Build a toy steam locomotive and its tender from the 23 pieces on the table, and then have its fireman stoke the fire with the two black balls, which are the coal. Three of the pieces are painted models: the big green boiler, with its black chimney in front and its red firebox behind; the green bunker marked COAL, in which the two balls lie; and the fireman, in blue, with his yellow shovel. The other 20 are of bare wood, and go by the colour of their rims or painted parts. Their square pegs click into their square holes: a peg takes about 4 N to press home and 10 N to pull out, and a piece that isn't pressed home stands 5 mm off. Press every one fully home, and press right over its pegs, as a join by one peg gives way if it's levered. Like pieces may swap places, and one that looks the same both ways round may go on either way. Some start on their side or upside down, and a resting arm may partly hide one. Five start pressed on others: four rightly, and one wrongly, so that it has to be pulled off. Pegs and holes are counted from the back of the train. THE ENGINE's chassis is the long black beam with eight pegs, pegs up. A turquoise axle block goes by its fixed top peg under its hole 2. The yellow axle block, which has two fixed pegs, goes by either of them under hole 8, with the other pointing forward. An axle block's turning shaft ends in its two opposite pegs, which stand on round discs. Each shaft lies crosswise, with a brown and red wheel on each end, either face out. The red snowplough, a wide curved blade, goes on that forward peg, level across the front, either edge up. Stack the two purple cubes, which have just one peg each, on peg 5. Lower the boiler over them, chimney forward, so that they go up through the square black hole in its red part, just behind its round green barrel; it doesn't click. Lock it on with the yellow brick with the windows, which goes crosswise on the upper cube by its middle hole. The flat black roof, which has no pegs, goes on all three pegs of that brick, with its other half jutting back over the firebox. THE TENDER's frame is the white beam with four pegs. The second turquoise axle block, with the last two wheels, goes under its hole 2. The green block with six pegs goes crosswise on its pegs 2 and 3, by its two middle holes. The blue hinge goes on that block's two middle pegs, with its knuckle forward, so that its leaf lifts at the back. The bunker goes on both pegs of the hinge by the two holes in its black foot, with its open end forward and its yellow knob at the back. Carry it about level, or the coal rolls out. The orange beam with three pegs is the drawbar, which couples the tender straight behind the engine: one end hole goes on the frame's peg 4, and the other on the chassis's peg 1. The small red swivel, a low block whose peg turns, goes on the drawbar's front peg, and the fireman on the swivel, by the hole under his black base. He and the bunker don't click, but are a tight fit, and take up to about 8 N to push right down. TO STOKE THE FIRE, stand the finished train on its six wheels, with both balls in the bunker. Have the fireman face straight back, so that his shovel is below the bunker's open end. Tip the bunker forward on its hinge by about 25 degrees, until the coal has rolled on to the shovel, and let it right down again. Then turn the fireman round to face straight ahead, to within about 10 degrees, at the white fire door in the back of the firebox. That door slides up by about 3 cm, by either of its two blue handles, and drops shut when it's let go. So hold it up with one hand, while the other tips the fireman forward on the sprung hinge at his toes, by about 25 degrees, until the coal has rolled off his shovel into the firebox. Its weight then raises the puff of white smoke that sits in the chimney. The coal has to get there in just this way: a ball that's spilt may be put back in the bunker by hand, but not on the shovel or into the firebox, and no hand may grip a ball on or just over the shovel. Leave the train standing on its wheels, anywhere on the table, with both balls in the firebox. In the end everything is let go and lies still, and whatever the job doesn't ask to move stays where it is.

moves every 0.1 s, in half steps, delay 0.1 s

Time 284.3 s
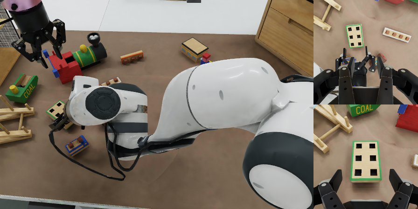C552 R419660368443571542560500580085e548575294 L423615380499600500567501574045e407537261

hold
R504500498
R504500498
R504500498
R504500498
R504500498
R504516498
R506530495
R506536495
R503540494
R501536494
R499532494
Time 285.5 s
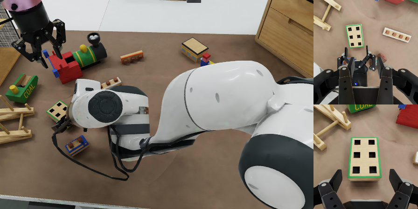C552 R420664368444571543560500580085e548576294 L423615380499600500567501574045e407537261

R498526496
R498522498
R496518500
R496518500
R494518501
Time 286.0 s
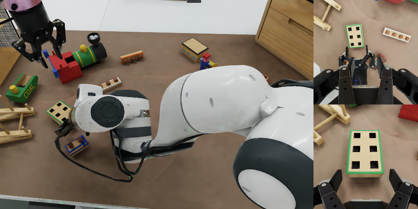C552 R420668367444571542560500580085e546578294 L423615380499600500567501574045e407537261

R494514501
R492510501
R492504503
R492502503
R492502503
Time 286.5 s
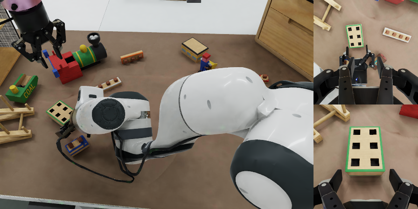C552 R420670367444571542560500580085e546578294 L423615380499600500567501574045e407537261

R492502503
R492502503
R494502503
R496502502500498500460
R498500502500498500460
R500500502500498500460
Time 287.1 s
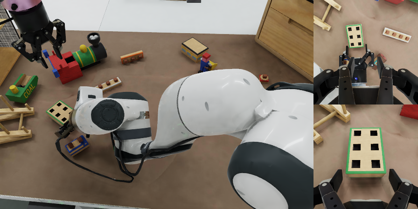C552 R419670367444571542560500580075e545579294 L423615380499600500567501574045e407537261

R500500500500498500460
R500500500500498500460
R502500500500498500460
R502500500500498500460
hold
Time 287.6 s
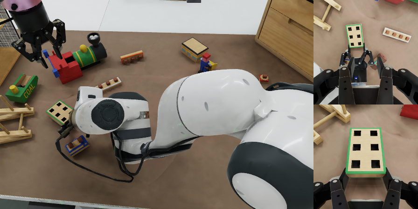C552 R419670368443571542560500580064e545579294 L423615380499600500567501574045e407537261

hold
hold
hold
hold
hold
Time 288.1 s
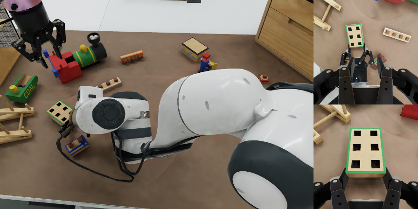C552 R419670368443571542559500580064e545579294 L423615380499600500567501574045e407537261

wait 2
R502470498
R502440498
R504420500
R510402503490512503490
R518396500479522508490
R526404494471528511490
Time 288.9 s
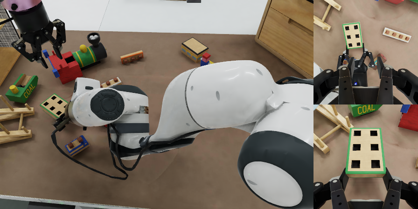C552 R417660369440569541560504580064e549577295 L423615380499600500567501574045e407537261

R533418487465530513490
R541434484463530513490
R545444482461532514490
R548450481459534514490
R550454479457534514490
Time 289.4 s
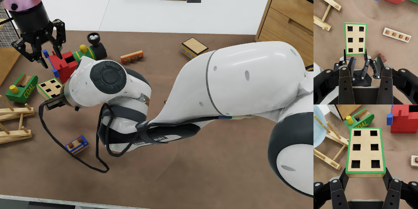C552 R419644370437568538569527567064e556570296 L423615380499600500567501574045e407537261

R552456479457534512490
R554458479457534512490
R556462479455536512490
R558466479455536512490
R560472478455536512490
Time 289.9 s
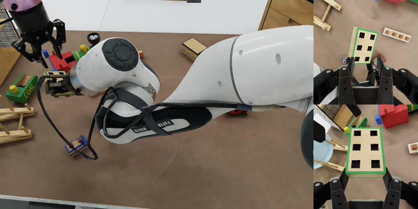C552 R424635371435569533575550544064e563565295 L423615380499600500567501574045e407537261

R562476476455534510490
R564478476455534510490
R564480476455534510490
R566484476455534510490
R566486476455534508490
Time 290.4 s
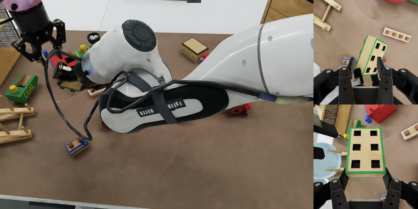C552 R431629371432568528573566516064e570560295 L423615380499600500567501574045e407537261

R568490476455534508490
R568490476453534508490
R570492475452534506490
R570494475452534506490
R570496475452534506490
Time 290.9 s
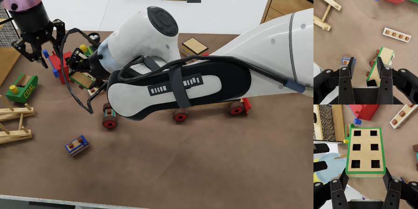C552 R440625372430567523566574485064e578556294 L423615380499600500567501574045e407537261

R570498473452534506490
R570500473452534506490
R570502473452532504490
R570502473452532504490 L526496496501492490538
R568502476452532504490 L553492491500484480538
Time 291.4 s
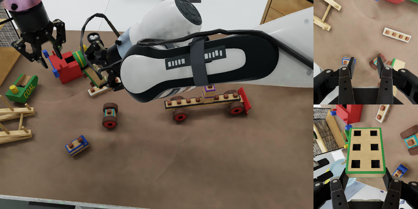C552 R450623372428567518554571455064e585553291 L423615380500600500567501574046e407537261

R568502476450534505490 L569492488497476472536
R568504474450534503490 L575490485497470468524
R566504474450532503490 L575492483495468466511
R566504474450532503490 L575494483495468464500
R564502474450532503490 L573496483493466465500
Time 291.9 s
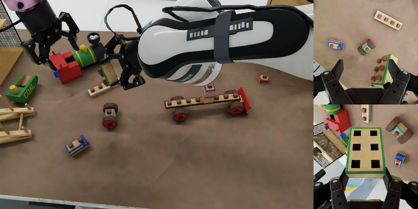C552 R461621373426566514539559429064e591550288 L435614378519598498556491583084e407537261

R562502474450532503490 L571498485493466465500
R562500474450532503490 L571500485491466465500
R560500474450532503490 L571500485489466465500
R558498475448532501490 L571502485487466465500
R556498475448532501490 L571502487485466465500
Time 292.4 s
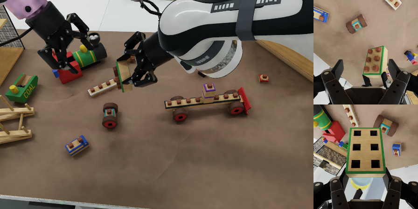C552 R471620373424564509522538410064e595547284 L449613375543590496537486592084e407537259

R554494475448532501490 L571504487483468465500
R552492477448532501490 L571506485483468465500
R556488477452530500490 L567508486483470467500
R556484477458526500490 L559508489483474471500
R552484477466522497490 L549508489484478477500
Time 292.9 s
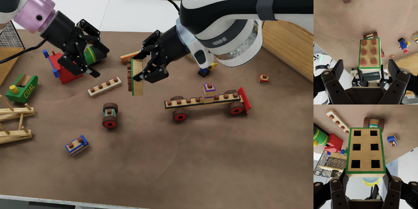C552 R480618373422563504505513401064e597544279 L463614373564577496518491598084e406537259

R536490477476514496490 L541506492486482483500
R520498474482510496490 L536506495489486487500
R506502473487508495490 L530506497491488491500
R502504474488506497490 L526506500493490493500
R502504476490506497490 L524506502493490495500
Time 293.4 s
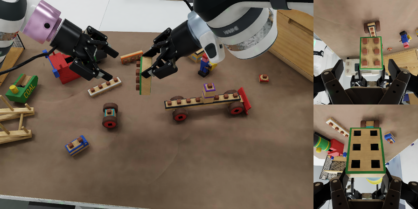C552 R486616373422563503499504400064e596542274 L470614371573568495510497599084e406537259

R502504478490504497490 L524508502495490494500
R503502484492504497490 L524508502493490495500
R503500490496502496490 L520508502496492496500
R504500496 L514508503496494498500
L509506505498494500500
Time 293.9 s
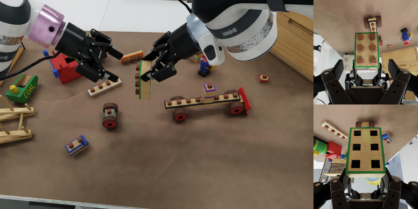C552 R485616370423564502497500400064e594541271 L473615370576565496507499600084e406537259

L507506505
L507506505
L507506505
L504504504
R494498501 L502502504
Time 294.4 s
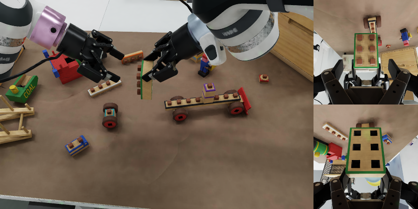C552 R486616370424565502497500400064e593541270 L474615370576565497505499600084e406537259

R494498501
R494498501
R494498501
R494498501
R494498501
R496498500
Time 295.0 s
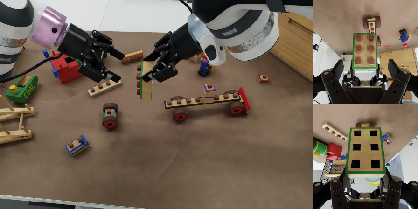C552 R486616370424565502497499400064e593541270 L474615371576565497504500600084e406537259

R498498502
R498498504
R498496504
R498496504
R500498504
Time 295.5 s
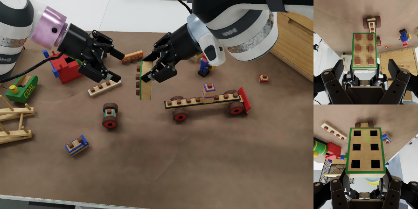C552 R486616370423564501497499400064e594541271 L474616371576565497504500600084e406537259

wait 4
L520514496
L539526492502500502500
L537526493
L541532492
L536532495
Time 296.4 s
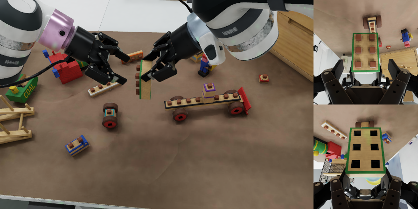C552 R486616370423564501498499400064e594541271 L479618370575566497505499600084e407537260

L526526498
L526526498
L522524498
L522522498
L520522498
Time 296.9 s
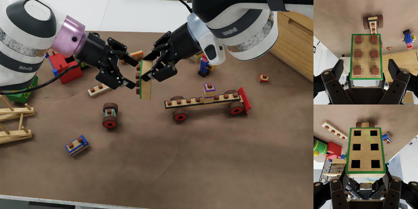C552 R486616370423564502498500400064e594541271 L484622370575566497504500600084e408537262

L514518497
L512516497
L512514497
L512514497
L514516497
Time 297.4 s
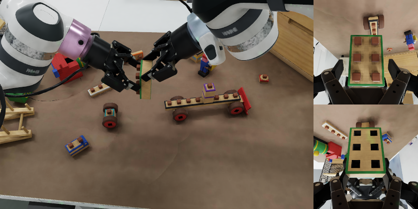C552 R486616370423564502498500400064e594541271 L486624370575566497503500600084e408537264

L510514497
L506512497
L502508498
L500506498
L500504498
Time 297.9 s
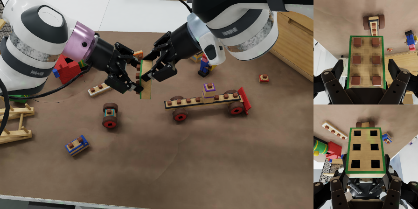C552 R486616370423564502498500400064e594541271 L488626370575566497503500600084e409537265

hold
hold
hold
L496498500500500500460
L496498500500498500460
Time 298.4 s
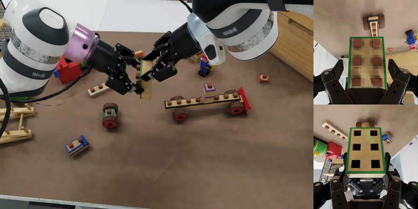C552 R486616370423564502498500400064e594541271 L488626369576566498504499600083e409537265

L498498500500498500460
L500498498500500500460
L500498496500500500460
L500498496500500500460
L500498496500500500460
